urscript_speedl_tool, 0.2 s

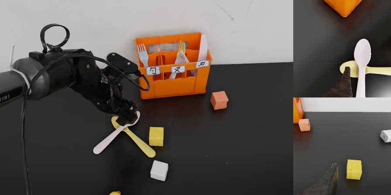R 353 432 157, 10 38 92, 100 -5 -9, 100. L -79 471 370, 26 92 28, 72 1 -69, 68. Camera 558, -3 75 66, 100 4 0

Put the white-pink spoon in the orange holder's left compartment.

speedl(in_tool([0.000, 0.000, 0.000, 0.00, 0.00, 0.00]), a=5) # right
rq_move(0) # right
speedl(in_tool([-0.021, -0.007, 0.015, -0.01, -0.19, 0.03]), a=5) # left
rq_move(77) # left
